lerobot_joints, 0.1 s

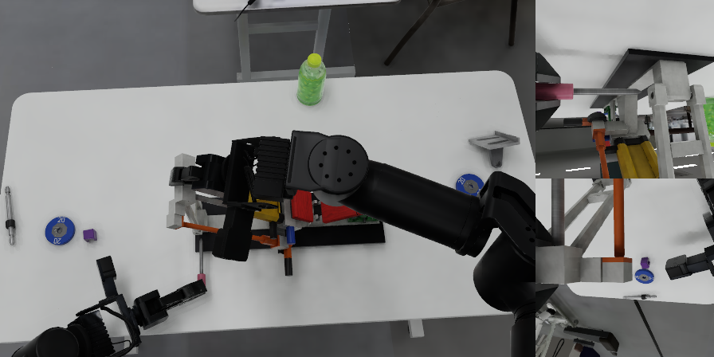R joints -71 -20 82 -86 31 -14 40, 491 147 268, 26 68 -69, 0 71 70, 28. L joints 5 41 -21 -82 90 44 -31, 345 153 48, 40 -89 -24, 0 -26 97, 16. Camera 154 25 1107, 37 -2 -93, -6 -100 0
{"right_j1.pos": -71.4, "right_j2.pos": -20.1, "right_j3.pos": 82.4, "right_j4.pos": -85.6, "right_j5.pos": 30.6, "right_j6.pos": -14.4, "right_j7.pos": 40.4, "right_grip.pos": 26, "left_j1.pos": 5.4, "left_j2.pos": 41.0, "left_j3.pos": -20.8, "left_j4.pos": -82.3, "left_j5.pos": 90.4, "left_j6.pos": 44.2, "left_j7.pos": -30.8, "left_grip.pos": 15}

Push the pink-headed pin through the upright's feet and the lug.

{"right_j1.pos": -71.2, "right_j2.pos": -20.6, "right_j3.pos": 82.6, "right_j4.pos": -85.4, "right_j5.pos": 30.6, "right_j6.pos": -15.0, "right_j7.pos": 40.1, "right_grip.pos": 0, "left_j1.pos": 5.4, "left_j2.pos": 41.0, "left_j3.pos": -20.8, "left_j4.pos": -82.3, "left_j5.pos": 90.4, "left_j6.pos": 44.2, "left_j7.pos": -30.8, "left_grip.pos": 0}
